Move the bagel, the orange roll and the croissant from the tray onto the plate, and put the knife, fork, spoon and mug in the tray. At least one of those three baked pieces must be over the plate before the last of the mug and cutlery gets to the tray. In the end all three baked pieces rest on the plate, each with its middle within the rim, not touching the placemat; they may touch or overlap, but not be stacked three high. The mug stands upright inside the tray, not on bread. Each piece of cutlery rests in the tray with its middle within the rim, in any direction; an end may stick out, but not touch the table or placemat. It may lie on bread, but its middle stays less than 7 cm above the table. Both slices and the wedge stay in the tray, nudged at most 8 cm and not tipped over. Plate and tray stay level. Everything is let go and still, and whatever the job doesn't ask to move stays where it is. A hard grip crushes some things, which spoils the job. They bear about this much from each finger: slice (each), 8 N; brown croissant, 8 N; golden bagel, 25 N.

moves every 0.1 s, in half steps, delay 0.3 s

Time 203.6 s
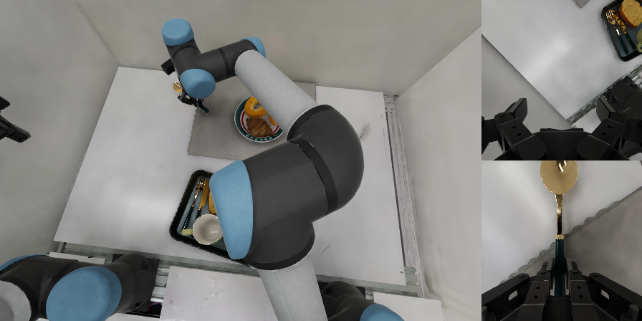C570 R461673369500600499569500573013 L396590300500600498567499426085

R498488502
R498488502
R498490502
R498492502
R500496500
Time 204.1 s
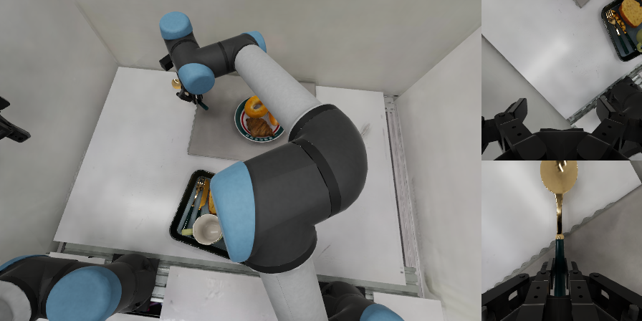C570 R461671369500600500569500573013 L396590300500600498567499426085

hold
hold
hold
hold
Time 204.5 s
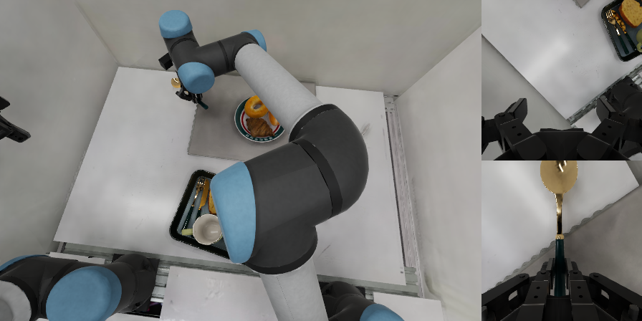C570 R461670369500600500569500573013 L396590300500600498567499426085

R508494483500506500490
R515488465500510500490
R528478441500516500490
R534476428500520500490
R546476402500528500490
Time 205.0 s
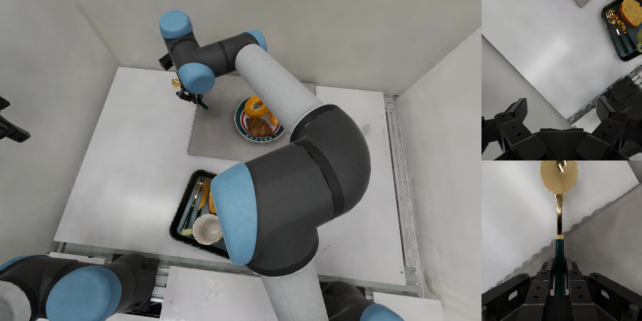C570 R462669366500600500571500571013 L396590300500600498567499426085

R552478389500532500490
R560484374500534500490
R560488372500534500490
R563496367500536500490
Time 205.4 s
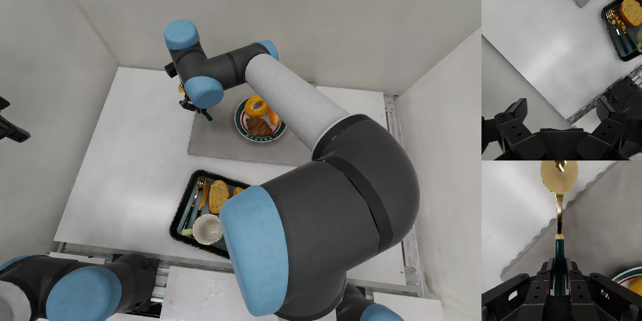C570 R469665350500600500581500559013 L396590300500600498567499426085

R563498367500536500490
R563500369500536500490
R563502367500536500490
R563502367500536500490
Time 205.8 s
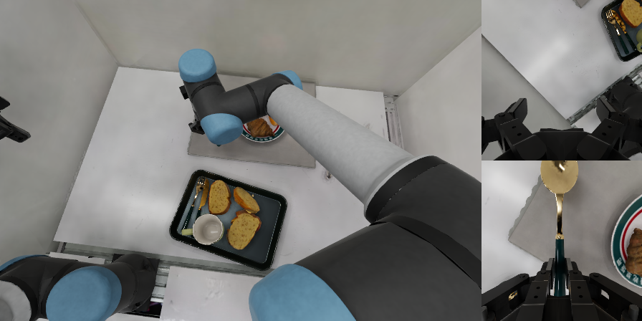C570 R480663326500600500592500540013 L396590300500600498567499426085

R563502367500536500490
R561500369500536500490
R563502367500536500490
R563500367500536500490
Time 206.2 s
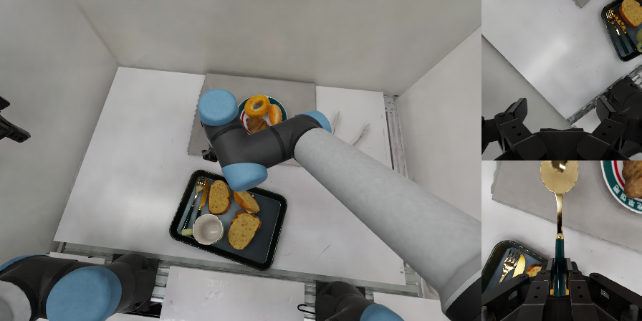C570 R492663302500600500598500518013 L396590300500600498567499426085

R563502367500536500490
R561502369500536500490
R561504369500536500490
R555514381500534500490
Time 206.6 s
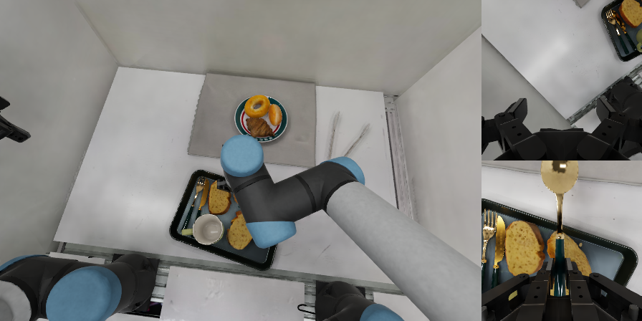C570 R503663278500600500600500495013 L396590300500600498567499426085

R550526391500530500490
R538548417498520498490
R531564437498512498490
R519572463
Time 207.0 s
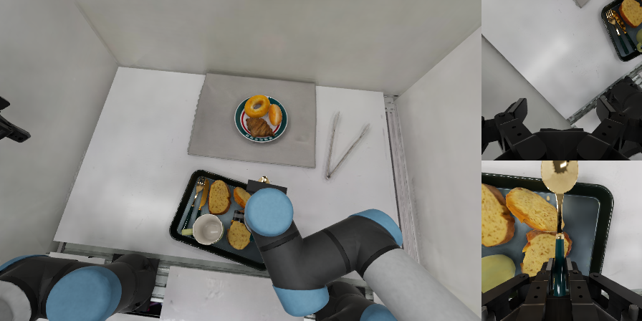C570 R513665256500600501597501474013 L396590300500600498567499426085

R513570476
R507560491
R505552493
R504536497
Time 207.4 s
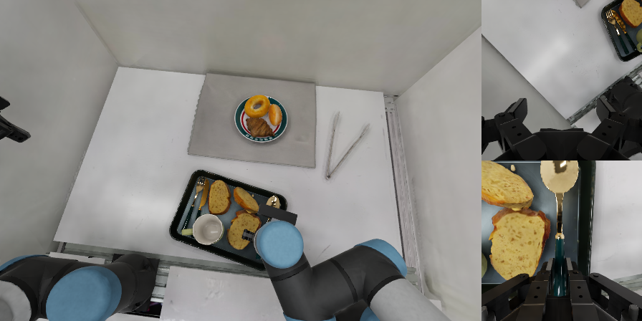C570 R517675247500600500595500469013 L396590300500600498567499426085

R501526496
R502514498
R501508496
R504504497
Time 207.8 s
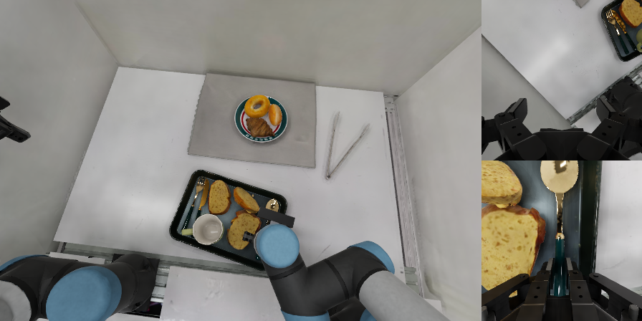C570 R517683247500600500595500469013 L396590300500600498567499426085

R503504495
R503504495
R501502496
hold
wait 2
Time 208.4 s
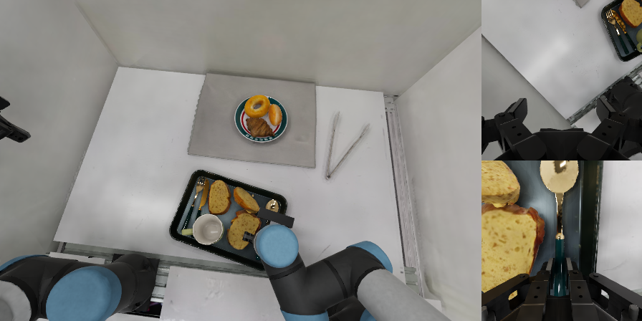C570 R518684247500600500595500469013 L396590300500600498567499426085

R502500500500500500514
R500500500500500500507
R500484500500500500507
R500468500
R500442502
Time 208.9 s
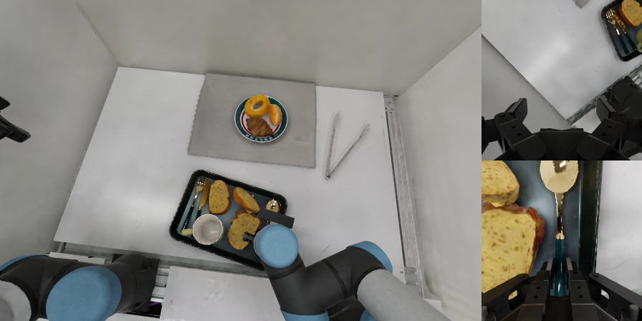C570 R518684246500600500595500469020 L396590300500600498567499426085

R500426502
R501406504
R503396506
R515400508
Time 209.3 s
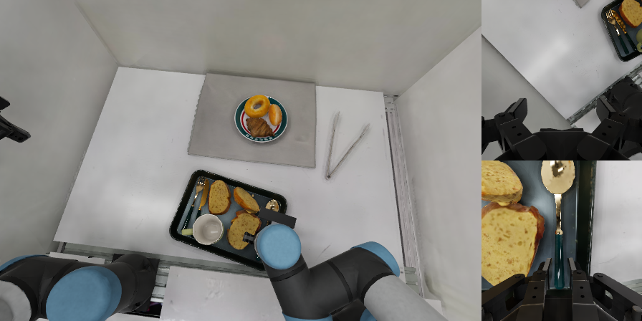C570 R518676246500600499595499469020 L396590300500600498567499426085

R526408510
R538430512
R544444514
R544466514
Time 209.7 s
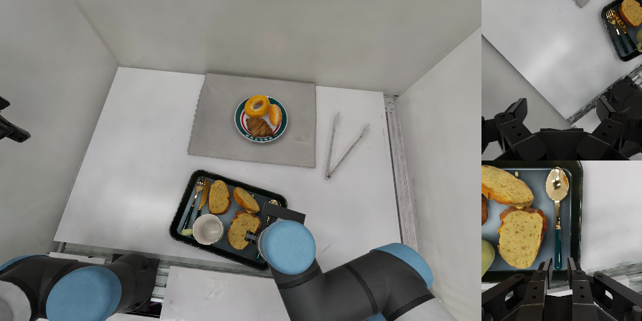C570 R519660246500600499595499469020 L396590300500600498567499426085

R541476514
R524488509
R511492504
R500496502
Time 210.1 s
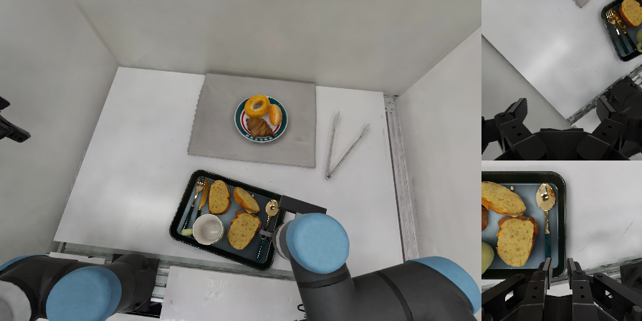C570 R528651248500600499595500469020 L396590300500600498567499426085

R501496504
R500496502
hold
hold
hold
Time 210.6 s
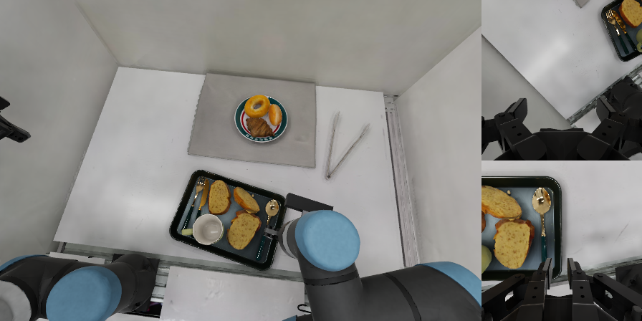C570 R529650249500600500595500469020 L396590300500600498567499426085

hold
hold
hold
hold
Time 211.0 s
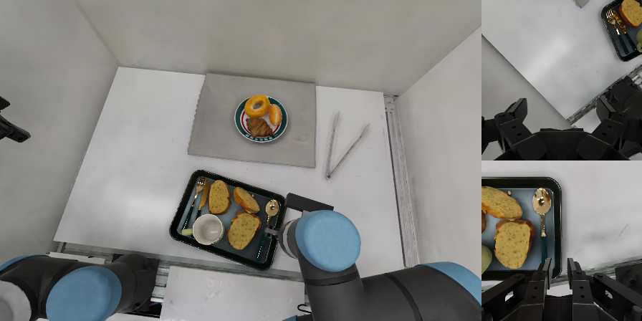C570 R529650249500600500595500469020 L396590300500600498567499426085

hold
hold
hold
hold
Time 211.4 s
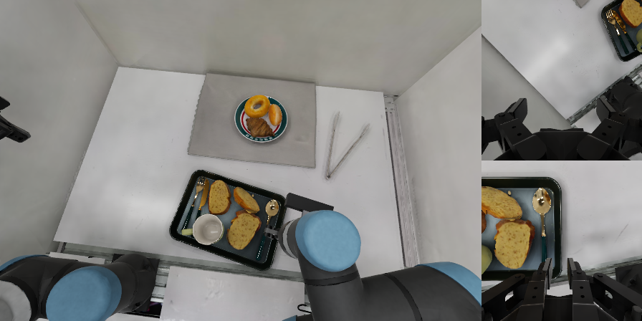C570 R529650249500600500595500469020 L396590300500600498567499426085

hold
hold
hold
hold
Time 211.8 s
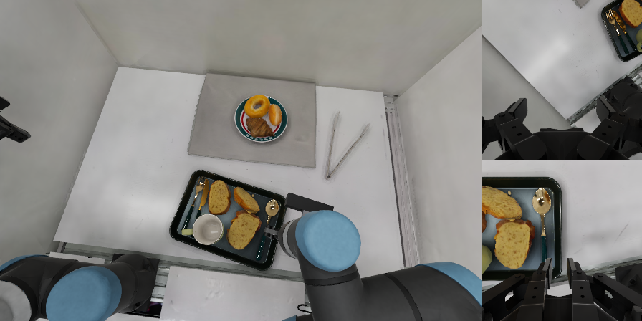C570 R529650249500600500595500469020 L396590300500600498567499426085

done
